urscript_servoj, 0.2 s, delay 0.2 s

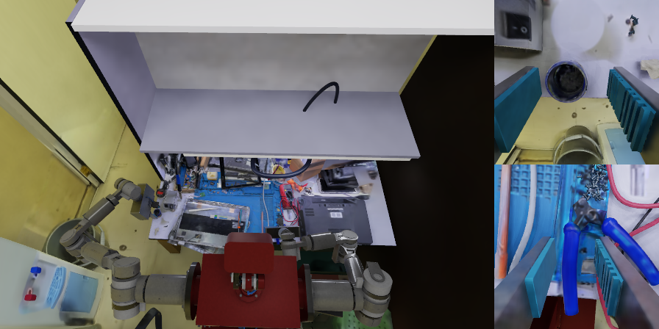R joints 145 -86 2 111 34 -103 -86, 317 -130 47, 38 2 -93, 8 -100 1, 30. L joints -125 -33 142 -96 -71 76 60, 386 468 54, -1 -17 -98, -100 0 1, 49. Camera -91 -9 1328, 51 3 -86, 3 -100 -1
servoj([2.5240, -1.4942, 0.0325, 1.9384, 0.5890, -1.8056, -1.5083]) # right
rq_move(152) # right
servoj([-2.1803, -0.5799, 2.4846, -1.6694, -1.2400, 1.3349, 1.0537]) # left
rq_move(87) # left

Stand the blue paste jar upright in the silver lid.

rq_move(151) # right
servoj([-2.1398, -0.6061, 2.4894, -1.6260, -1.2118, 1.2855, 1.0803]) # left
rq_move(84) # left
